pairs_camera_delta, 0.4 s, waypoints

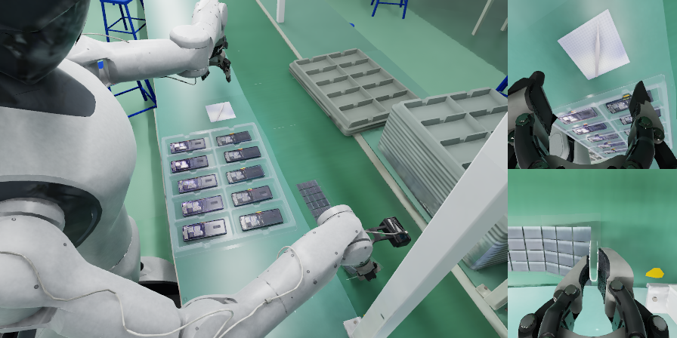R 286 252 841, 44 49 75, 32 70 -64, 8. L -142 -351 1292, 0 68 73, 98 14 -13, 83. Camera 845, 0 -68 -73

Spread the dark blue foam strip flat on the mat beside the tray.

R: position x=-2 y=-22 z=-11 rotation rx=-0.1 ry=+0.1 rz=-0.1 grip=-8 | L: position x=+0 y=+0 z=+0 rotation rx=+0.0 ry=+0.1 rz=+0.0 grip=+1
